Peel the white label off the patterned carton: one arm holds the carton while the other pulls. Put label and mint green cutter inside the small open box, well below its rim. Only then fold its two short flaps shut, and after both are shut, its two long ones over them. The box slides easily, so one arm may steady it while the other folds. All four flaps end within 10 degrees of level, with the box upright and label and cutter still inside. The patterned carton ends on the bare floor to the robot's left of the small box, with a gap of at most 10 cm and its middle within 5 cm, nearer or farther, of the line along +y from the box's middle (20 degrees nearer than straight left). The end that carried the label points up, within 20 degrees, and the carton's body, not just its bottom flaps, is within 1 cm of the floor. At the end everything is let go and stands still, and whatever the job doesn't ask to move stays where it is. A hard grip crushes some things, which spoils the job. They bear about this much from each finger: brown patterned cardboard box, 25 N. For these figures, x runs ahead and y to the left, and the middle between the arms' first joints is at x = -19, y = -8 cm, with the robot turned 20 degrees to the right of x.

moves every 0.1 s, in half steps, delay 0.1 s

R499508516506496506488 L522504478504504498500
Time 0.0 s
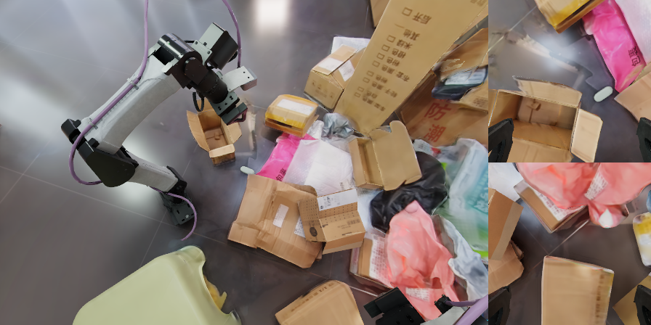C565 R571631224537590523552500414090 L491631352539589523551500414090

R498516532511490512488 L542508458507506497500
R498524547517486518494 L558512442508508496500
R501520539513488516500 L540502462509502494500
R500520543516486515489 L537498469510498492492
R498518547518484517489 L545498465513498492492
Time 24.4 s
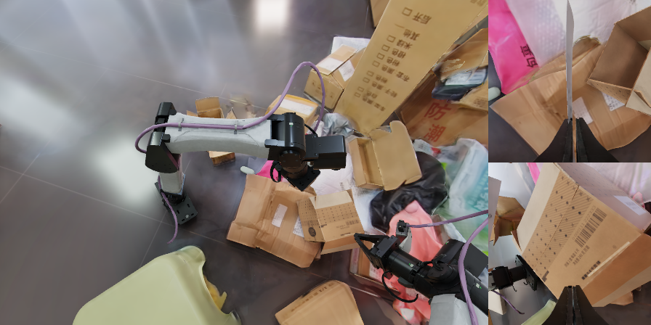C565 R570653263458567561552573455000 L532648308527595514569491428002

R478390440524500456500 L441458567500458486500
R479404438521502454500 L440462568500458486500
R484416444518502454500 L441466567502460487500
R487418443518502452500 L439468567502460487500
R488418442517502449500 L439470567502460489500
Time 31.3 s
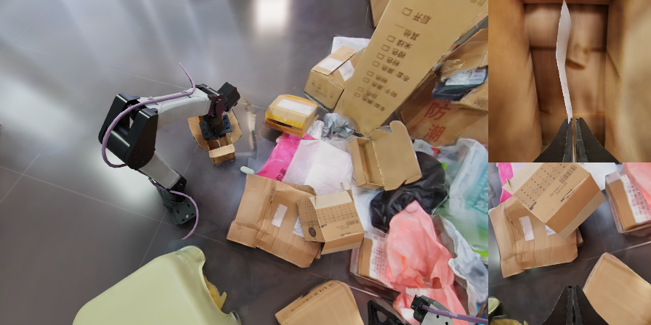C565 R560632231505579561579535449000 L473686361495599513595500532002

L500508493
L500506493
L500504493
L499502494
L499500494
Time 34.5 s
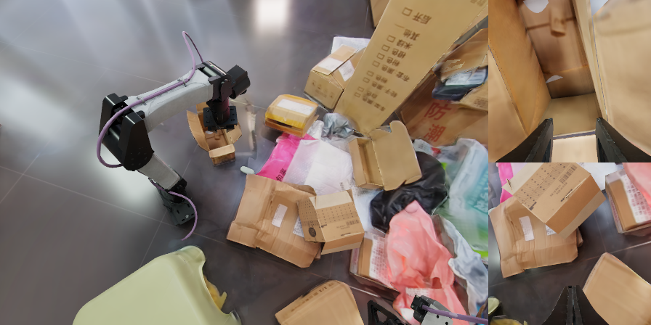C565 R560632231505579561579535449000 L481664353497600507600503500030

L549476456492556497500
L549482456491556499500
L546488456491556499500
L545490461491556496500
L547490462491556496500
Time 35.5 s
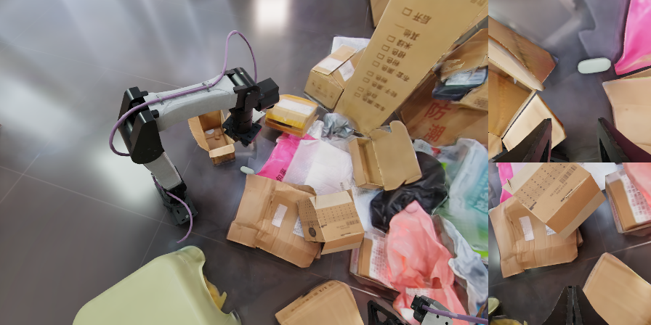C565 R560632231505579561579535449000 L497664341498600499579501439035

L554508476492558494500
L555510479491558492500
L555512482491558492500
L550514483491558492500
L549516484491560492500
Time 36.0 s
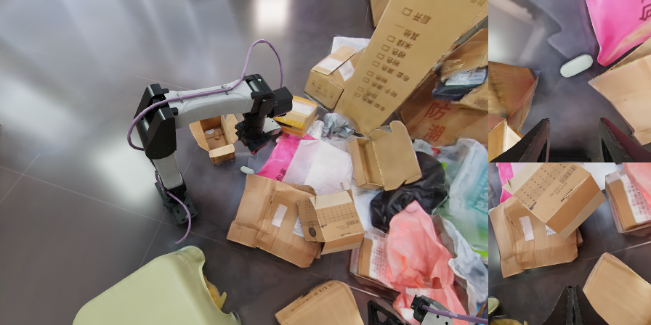C565 R560632231505579561579535449000 L505668337495600493551497414035

L543518485489560491500
L539518488489560491500
L533520491489560488500
L529520493489560488500
L522522496488560489500
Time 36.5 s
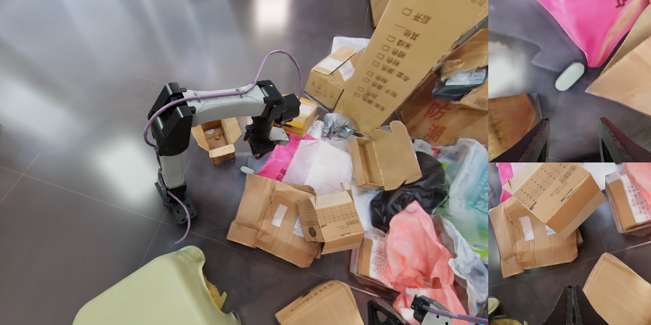C565 R560632231505579561579535449000 L509673336493599489522491403035

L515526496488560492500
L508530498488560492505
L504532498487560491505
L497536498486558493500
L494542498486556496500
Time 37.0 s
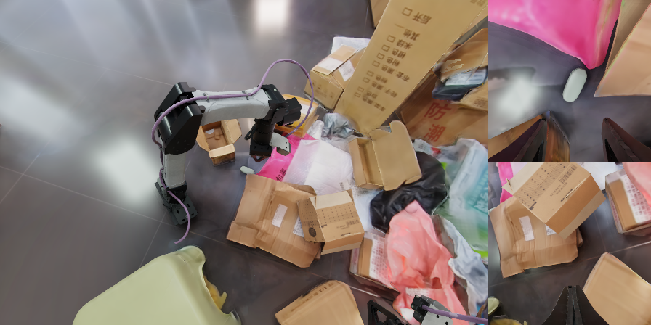C565 R560632231505579561579535449000 L509679337490599486483485403040

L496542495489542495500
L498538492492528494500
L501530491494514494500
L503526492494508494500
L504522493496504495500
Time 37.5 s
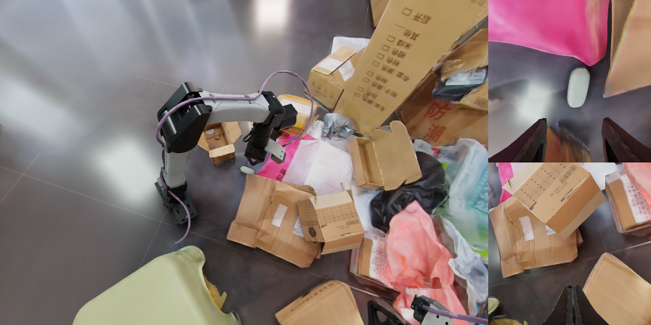C565 R560632231505579561579535449000 L507685337488598485469482407040

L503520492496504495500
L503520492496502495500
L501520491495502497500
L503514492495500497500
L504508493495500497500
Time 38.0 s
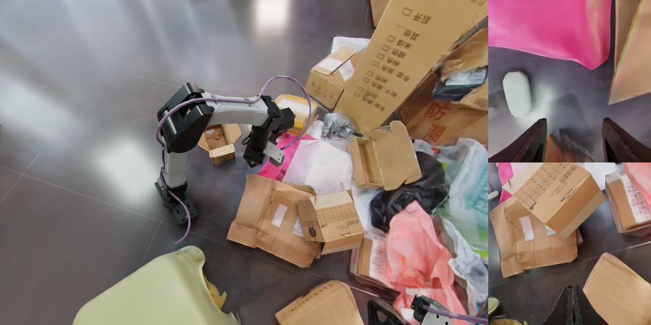C565 R560632231505579561579535449000 L506688336488598485467482407040

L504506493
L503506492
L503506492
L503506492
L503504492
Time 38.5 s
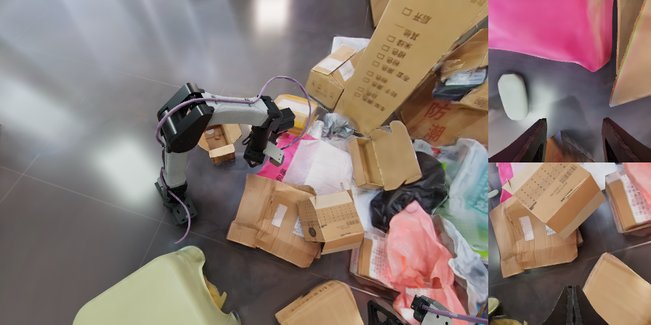C565 R560632231505579561579535449000 L506688336489598485467482407040

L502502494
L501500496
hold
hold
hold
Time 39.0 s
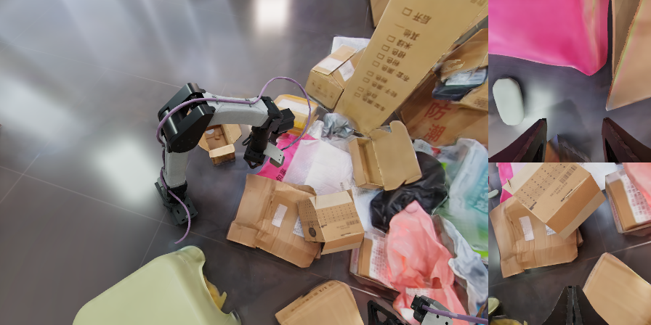C565 R560632231505579561579535449000 L507689335489598483467480408040

hold
L508506527514504504505
L518512553528508509505
L528518574539510514507
L535516585546512514500
L527506568538510508500
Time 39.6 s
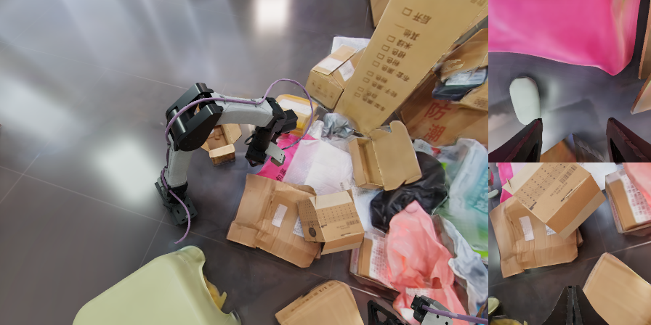C565 R560632231505579561579535449000 L509693344482598495466489407048

L516514549530508505500
L511520534522506503500
L511518524516506501500
L506526516511506502500
L501526510509504501500
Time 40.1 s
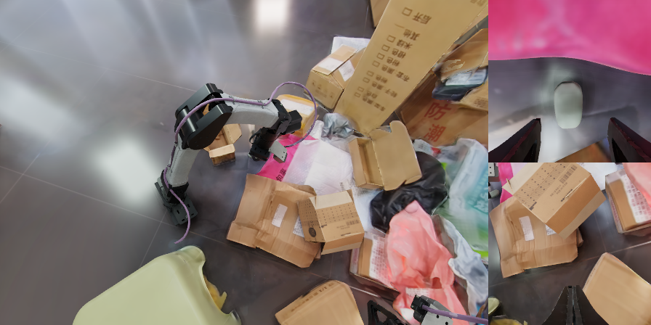C565 R560632231505579561579535449000 L511697348481598503464496407048

L501526510508504503500
L502522508508502503500
L503518509509502501500
L502516508507502500500
L499518509506502502500
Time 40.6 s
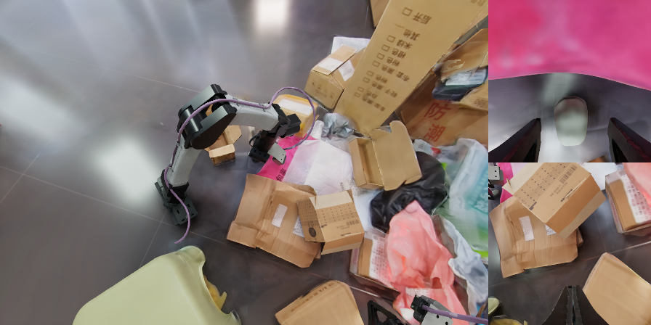C565 R560632231505579561579535449000 L510701348481598504463497407048

L500518507506502502500
L500516507506502502500
L498510506506502502500
L500506507506502502500
L501506506506502502500
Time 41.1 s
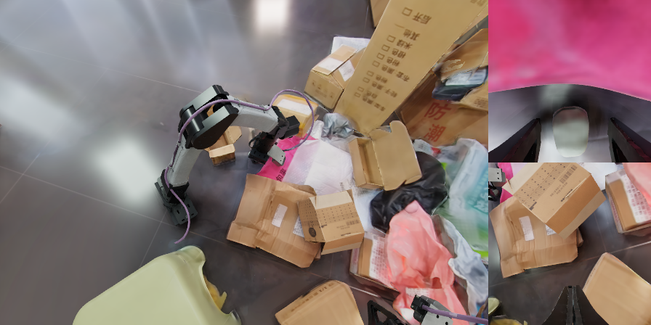C565 R560632231505579561579535449000 L510703349481598505463497407048

L501506506506502502500
L501506506506502502500
L500506507506502502500
L500506507506502502500
L500506507506502502500
L501504506506502502500
L500506507506502502500
L500504507
L498504506
L501504503
L501504503
L501504503
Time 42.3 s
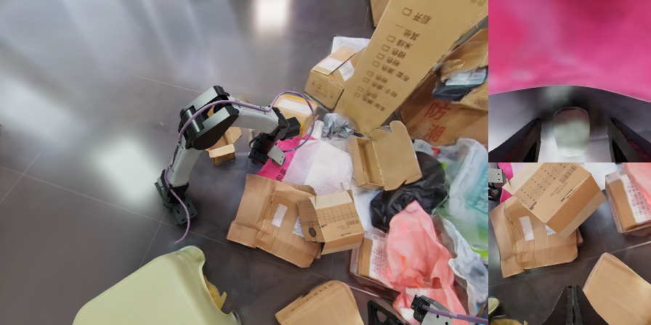C565 R560632231505579561579535449000 L510703349480598507461499408048

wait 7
L500504500500500500494
L500504500500500500494
L500504500500500500488
L499504497497498501488
L499502497497498501488
L499502497497498501488
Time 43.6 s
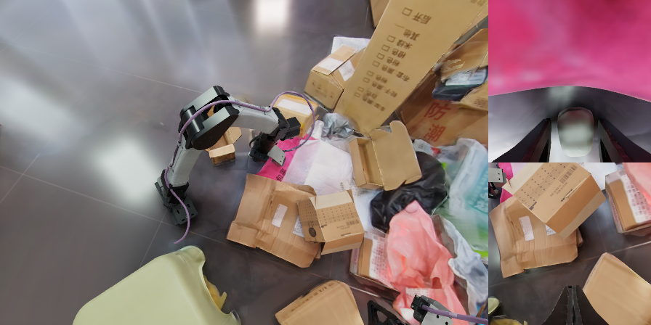C565 R560632231505579561579535449000 L510703349481598509461500408028

L499502497497498501488
L499502497497500501488
L499502497497500501489
L499502497497500501494
L499502497497500501494
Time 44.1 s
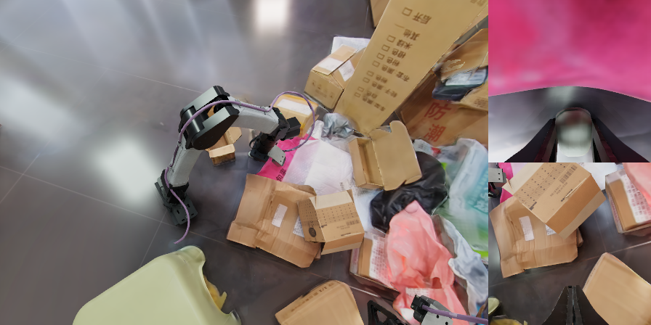C565 R560632231505579561579535449000 L510703349480598508461500408024

L502474497498498499494
L505446496498498499504
L506424492499490497500
L507404490501480496500
L506396484503466492500
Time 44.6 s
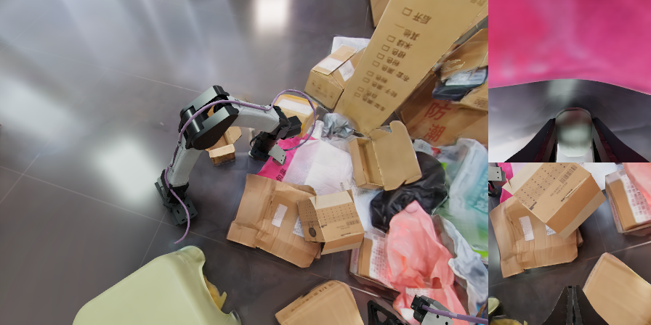C565 R560632231505579561579535449000 L511699350479598508466500406024

L502390479505456489500
L498386477506450487500
L498386474507446486500
L498388474507444486500
L497392472507442486500
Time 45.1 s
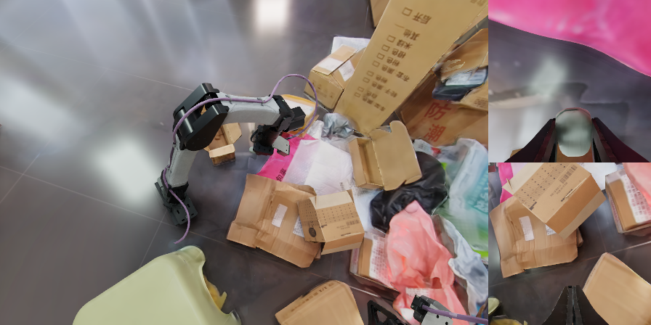C565 R560632231505579561579535449000 L512687348482598507494506400024

L493394474507442486500
L491396475508442484500
L486398478508442484500
L484400480508442484500
L484402485508442484500
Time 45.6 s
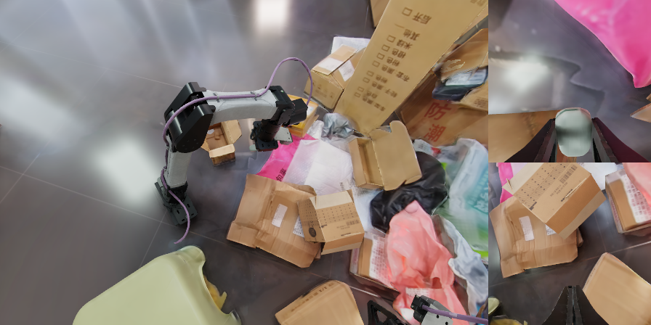C565 R560632231505579561579535449000 L511677347485599507525511404024

L480406487508442484500
L475410491508442484500
L471412493508442484500
L469414496509442482500
L466418501509440482500
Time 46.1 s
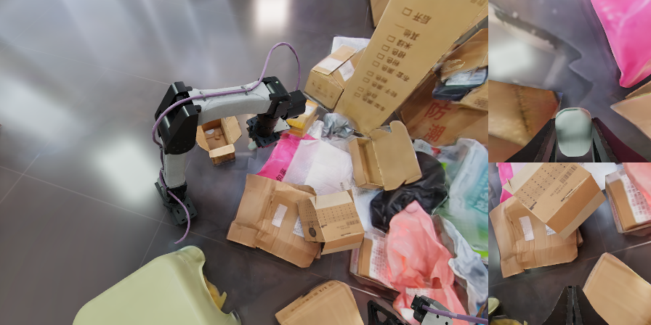C565 R560632231505579561579535449000 L508668346488599507558513419024

L462420503509440482500
L459424504509440482500
L456430505508442484500
L452434504508442484500
L446440505507442486500
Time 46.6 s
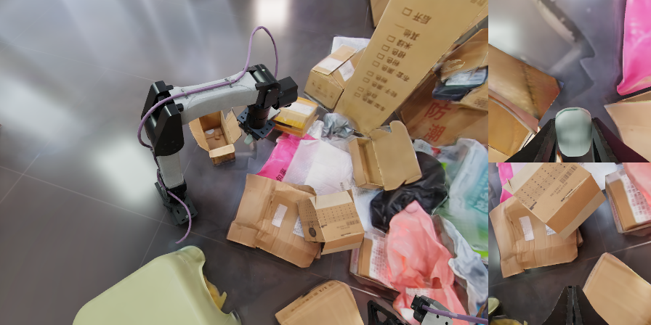C565 R560632231505579561579535449000 L503661349493599510583511445024

L439444505507442486500
L435450507508442488500
L433452506508444488500
L431456510508444488500
L430458511509444489500
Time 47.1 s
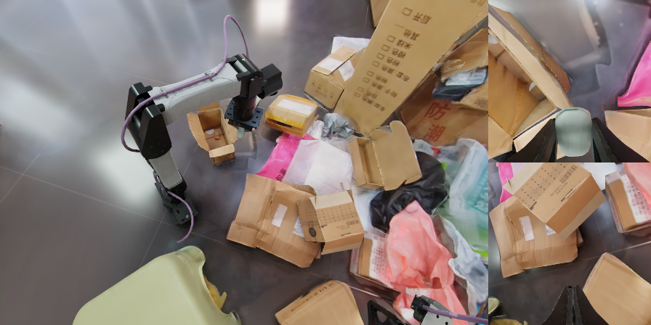C565 R560632231505579561579535449000 L494658353495599511596508473024

L426460513509444489500
L428462515511444488500
L445464507508460491500
L451466506510464492500
L456466505510468492500
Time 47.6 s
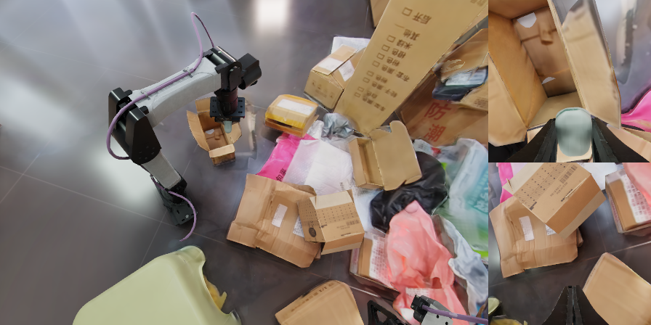C565 R560632231505579561579535449000 L483656358495599512600505505024

L452468507510468492500
L462466503510476492500
L468468501512480493500
L471470500511482495500
L468470501511480495500
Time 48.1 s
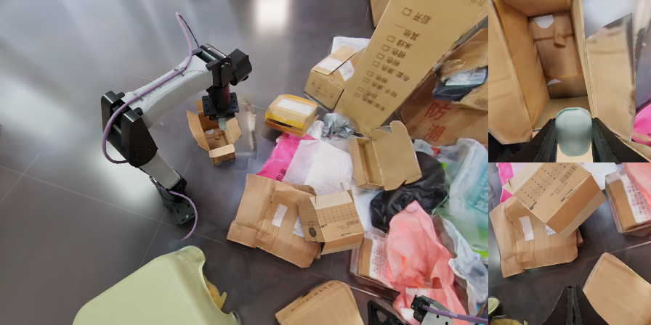C565 R560632231505579561579535449000 L478655360495599512598503519024

L467468502511480495500
L468468501511482495500
L468468501511482495500
L472468498511484495500
L477470494511490495500
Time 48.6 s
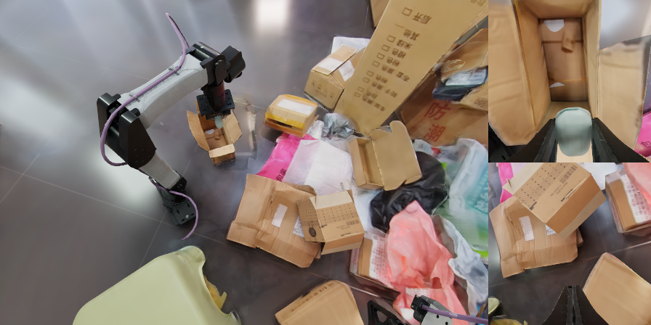C565 R560632231505579561579535449000 L475655361495599513596501529024

L483470493509494497500
L484472492509496497500
L486472493508496498500
L486472493508496498500
L487474494507496497500
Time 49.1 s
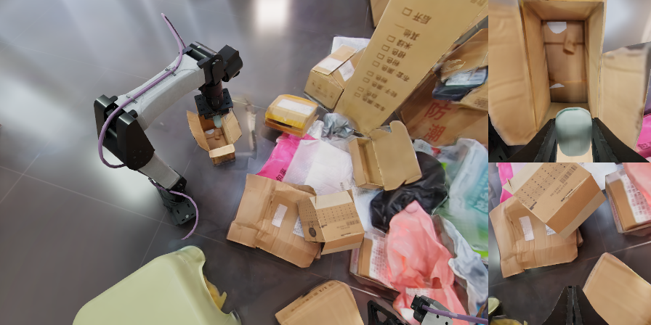C565 R560632231505579561579535449000 L474653361496599516595499531024

L489482495
L495490497
L498494499
L502496501
L503496502
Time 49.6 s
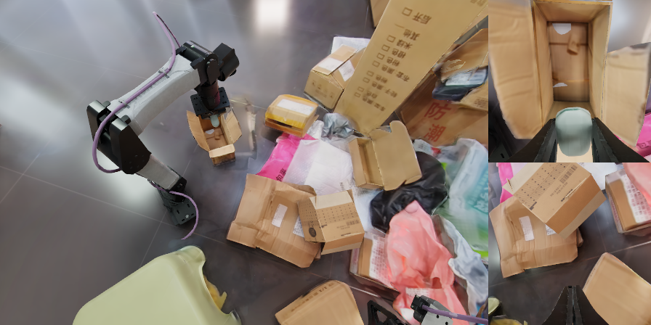C565 R560632231505579561579535449000 L473652360496599516595498532024

L503498502
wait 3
L502530501491502499500
L500560500482502498500
L501574498478500497500
L503594495473502497500
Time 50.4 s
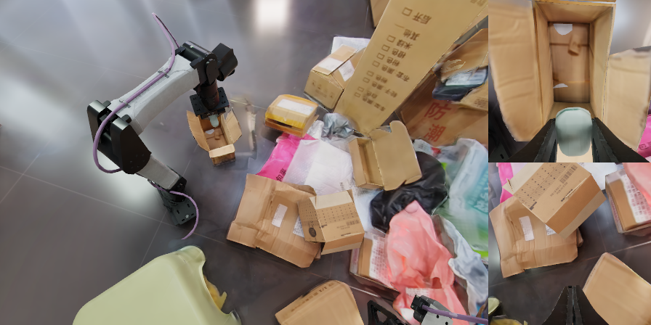C565 R560632231505579561579535449000 L471657361495599511594501534024

L511598495474504492500
L511588495478504493500
L513590499484504492500
L514592500491504492500
L511580498493504493500
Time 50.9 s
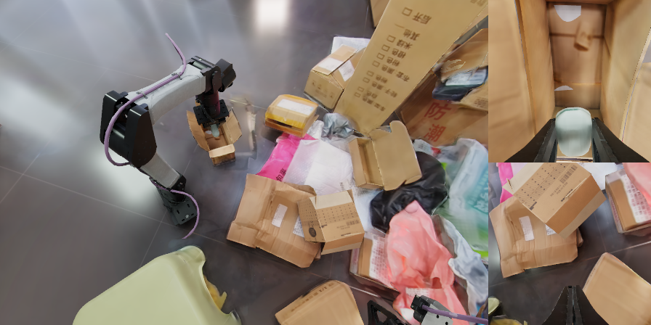C565 R560632231505579561579535449000 L471672360496600501594503534024

L510584499494504494500
L512588503497504493500
L510578499497502493500
L508570498496502495500
L511558502499502494500
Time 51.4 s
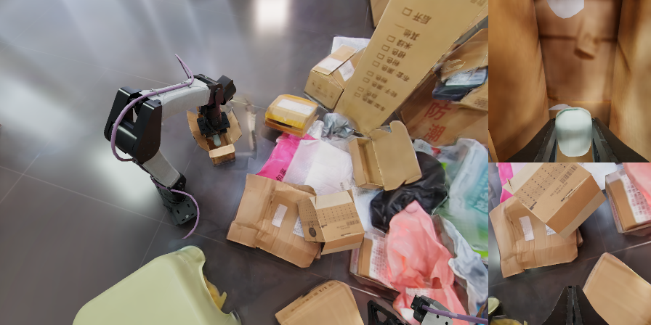C565 R560632231505579561579535449000 L471685360497600500594502533024

L507546500
L503534495
L504522493495502497514
L501518491495502497510
L499518487494502498506
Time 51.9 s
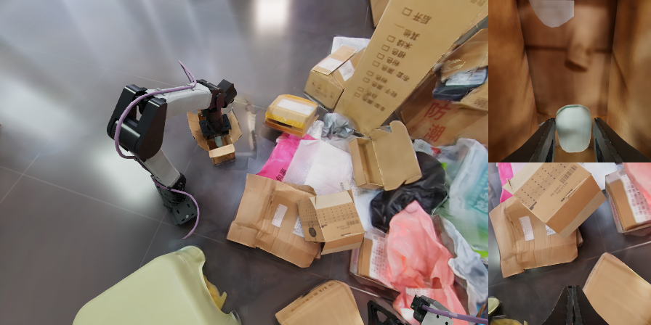C565 R560632231505579561579535449000 L472688361499600502594501533035

L499518487494502498500
L499516487493502500500
L501510491
L501506496
L499472497
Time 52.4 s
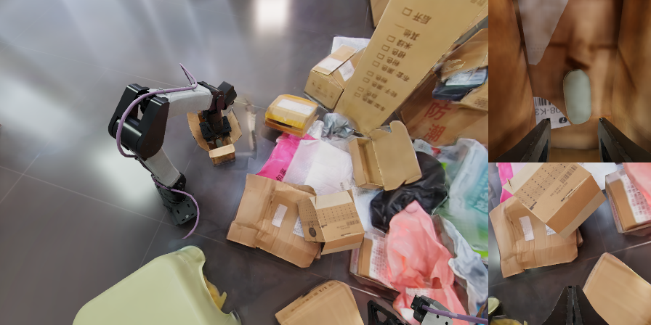C565 R560632231505579561579535449000 L472690360499600499595501532034

L499440497
L498410499
L501388503
L497384498
L491388489
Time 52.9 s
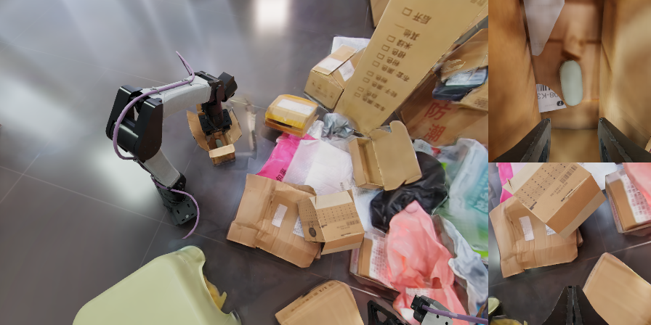C565 R560632231505579561579535449000 L474678362500600501595499532034

L488392482
L486392481
L486420481
L486450481
L486476481
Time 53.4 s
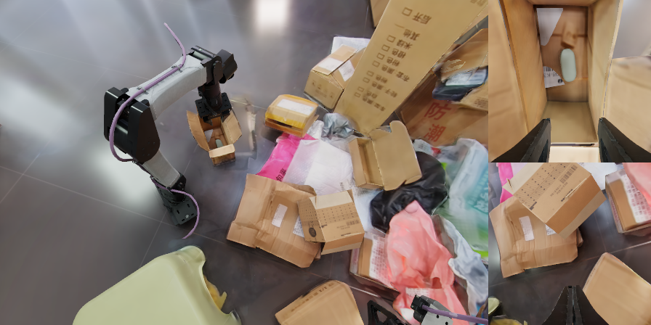C565 R560632231505579561579535449000 L473663361499600499595501532034

L490482486
L496482495
L499484502
L502490504
L502498504
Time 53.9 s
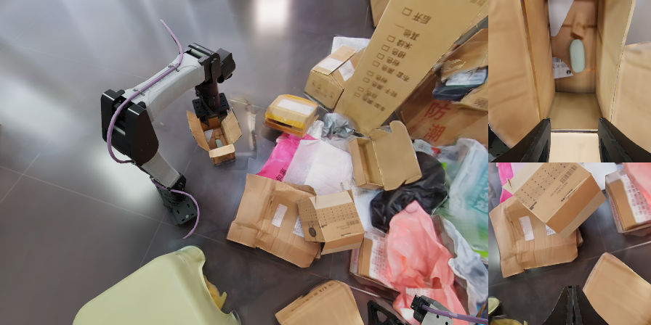C565 R560632231505579561579535449000 L472660360499600498595502532034

L502502504
L502502504
L502502504
L502502504
L502502504
L502502504
L502502504
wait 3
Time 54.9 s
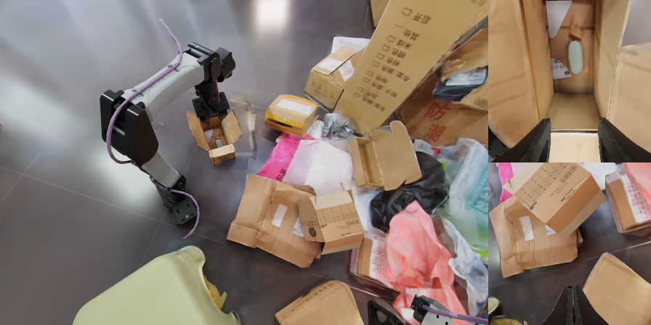C565 R560632231505579561579535449000 L473660360499600499595501532034

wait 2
L502500489503516502500
L504496479506532502500
L504494469509546504506
L504494462509554504506
L501494462511556505507
L500496464511556505500
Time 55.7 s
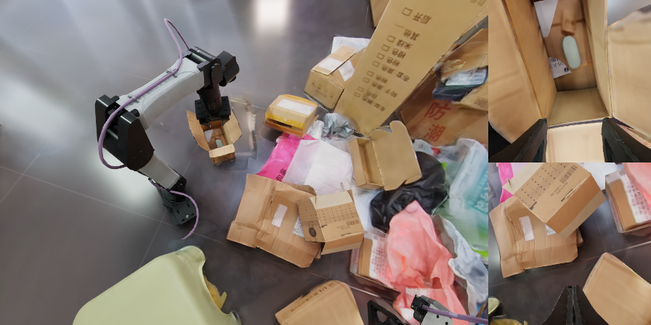C565 R560632231505579561579535449000 L475658356499600505600500509041

L499498466511558505505
L500498467511558505500
L502500468513558506505
L502502468513558506500
L503504471512558508505
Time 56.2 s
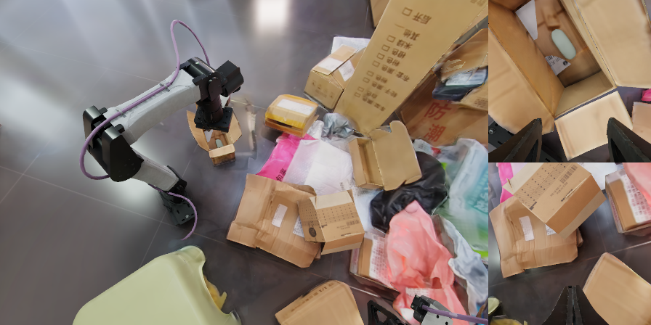C565 R560632231505579561579535449000 L476657348501599512595503470049

L502504472513558506500
L503506473513558506505
L503508473513558506500
L503510473513558506505
L504512476513556506500
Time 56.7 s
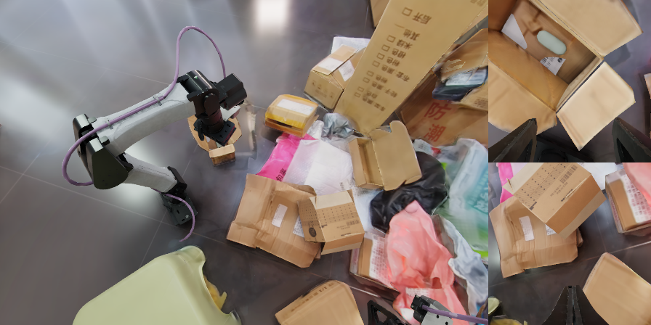C565 R560632231505579561579535449000 L477657342503598518581508442056

L506514477511556505505
L507514478512558503500
L507516478512558503505
L508516477514558504500
L509518479514558504506
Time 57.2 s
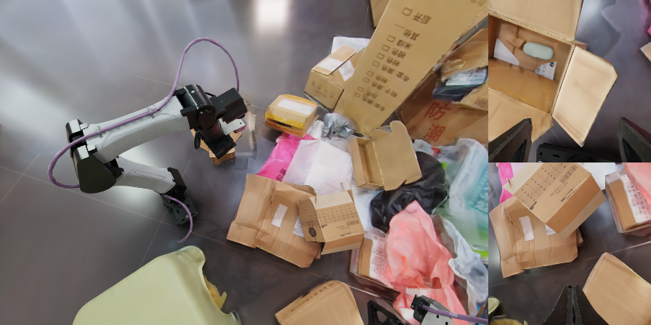C565 R560632231505579561579535449000 L478660337508597522556514418063

L509518479514558504500
L506532492511546502500
L504542501509534501500
L502558511507520500492
L504564519506514499492
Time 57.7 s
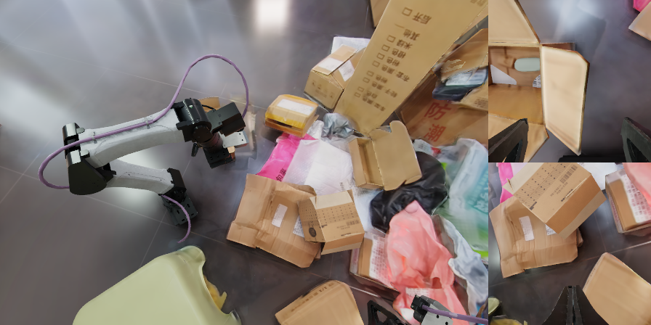C565 R560632231505579561579535449000 L478668334510597523531519407062

L506544521505508496486
L508520520504506493491
L512500515503506492480
L508496510502504494485
L504490508501504496481
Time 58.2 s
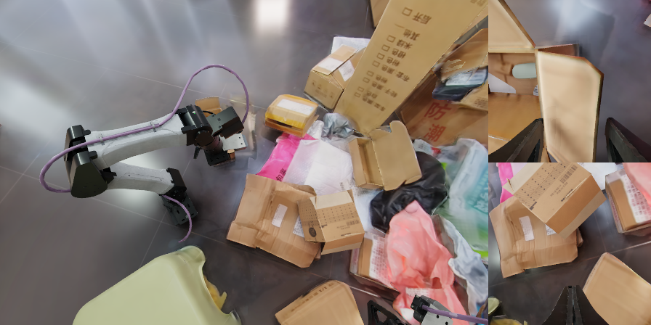C565 R560632231505579561579535449000 L477671337511596525530521407034

L506484506501504496489
L505482511501502496487
L503480514499502494492
L499484516498502496489
L499488516498504496493
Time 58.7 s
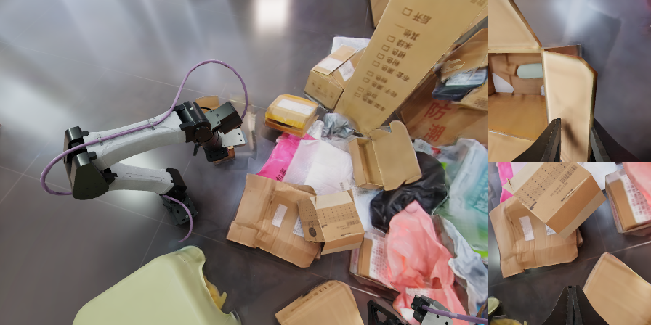C565 R560632231505579561579535449000 L477669340512596526531521407016

L500490514498506499492
L498496513496504499495
L502500501482506495500
L507508486464508488500
L508506481458508487500
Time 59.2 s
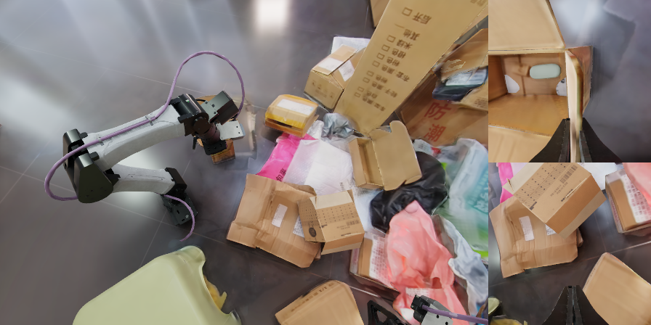C565 R560632231505579561579535449000 L476667344514597521533516407005

L508504481457510486500
L508504481457510486500
L508504481456510483500
L508502481458510484500
L508498481459510482500
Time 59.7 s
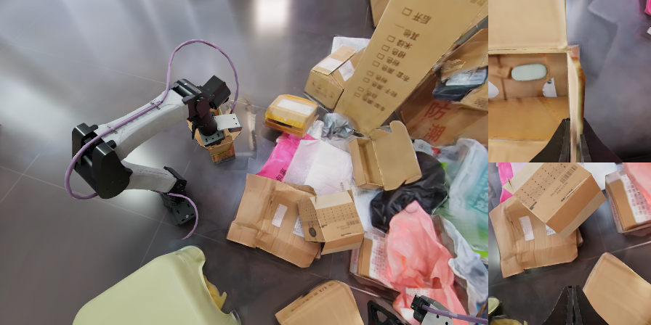C565 R560632231505579561579535449000 L475668346520598500534493406005

L508498488462510485500
L507498497467508485500
L507496490474508488500
L505494482482508491500
L507482483489506491505
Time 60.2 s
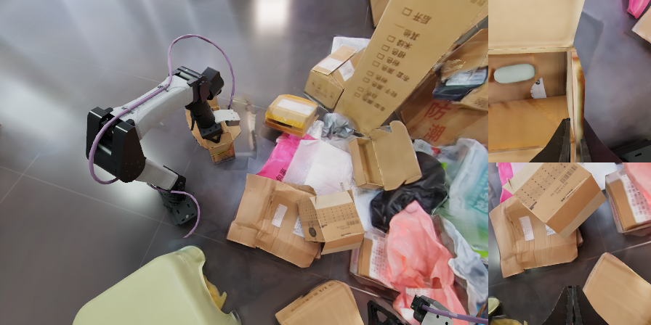C565 R560632231505579561579535449000 L475669347523596486532479408005

L507472493491504492505
L507470504494502491515
L505474511494502491513
L503486514494502491517
L502490518496504492510
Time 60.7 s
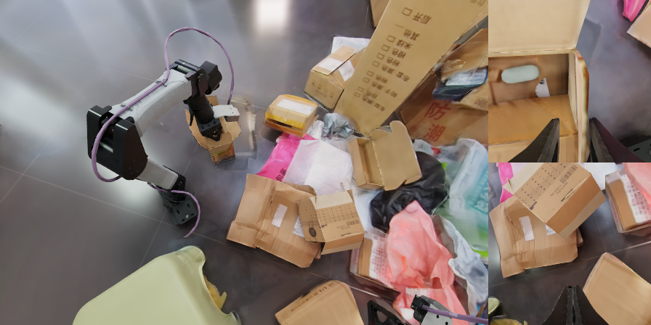C565 R560632231505579561579535449000 L474664350524596487532479408028

L502502523496504492510
L502512526497504491505
L501524527498504492500
L504528527498504492500
L508524517498504492500
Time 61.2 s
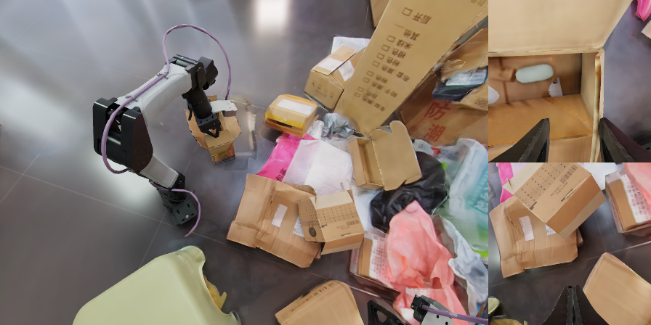C565 R560632231505579561579535449000 L473667356524596487532479408035

L505526511498504492500
L506528506497504493500
L503530502496504492500
L504526501494502494500
L503524495494502494500
